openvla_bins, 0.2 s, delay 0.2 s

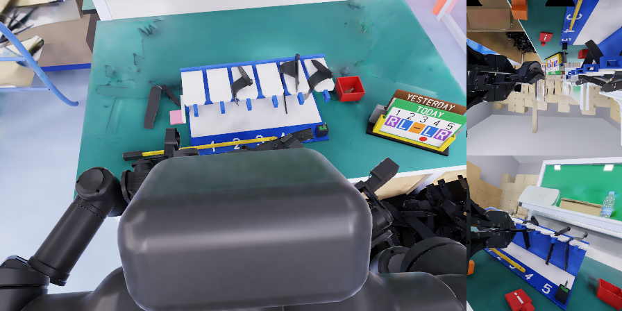R 129 -33 741, -51 -68 53, 31 43 85, 5. L 47 14 696, 99 -9 5, 0 -49 -87, 18. Camera 775, 0 -50 -87

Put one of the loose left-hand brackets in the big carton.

128 128 128 128 128 128 0 106 130 128 128 126 129 59
